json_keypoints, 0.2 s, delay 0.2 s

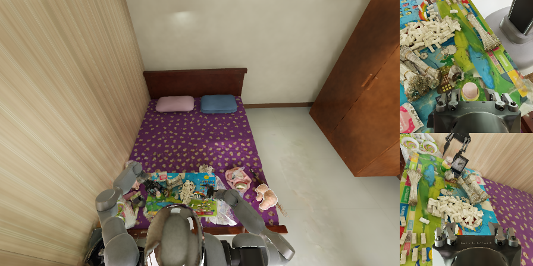R 484 -68 384, 50 66 -56, 85 -24 47, 66. L 511 282 325, -23 -40 -89, -87 49 1, 49. Camera -95 -66 1607, 70 -2 -72, -6 -100 -3
{"right": {"points": [423.9, -147.8, 450.9, 447.3, -57.7, 363.9, 520.2, -78.5, 404.3]}, "left": {"points": [539.4, 329.2, 431.9, 481.0, 298.7, 325.8, 541.5, 264.5, 325.1]}}

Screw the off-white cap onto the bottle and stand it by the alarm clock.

{"right": {"points": [423.9, -148.0, 450.9, 447.5, -58.0, 363.9, 520.1, -78.7, 404.2]}, "left": {"points": [545.7, 353.8, 497.5, 487.6, 323.2, 391.1, 548.8, 288.8, 390.8]}}
